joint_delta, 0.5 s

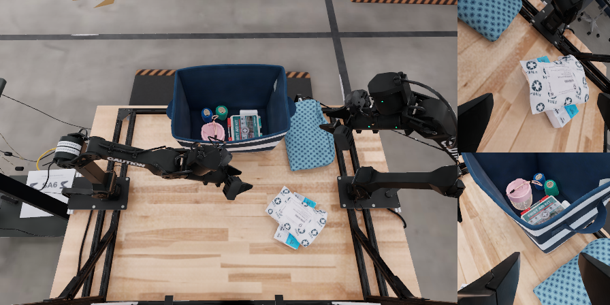R joints -28 52 82 -70 0 5, 109 -265 353, 37 66 -65, 84 -53 -6, 45. L joints -3 93 67 -4 -4 -43, -15 -28 210, 3 -85 -52, -75 -36 55, 79. Camera -303 13 1024, 42 0 -91, 0 -100 -1

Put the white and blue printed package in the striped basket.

R500500500500500500501 L575707483733794204501
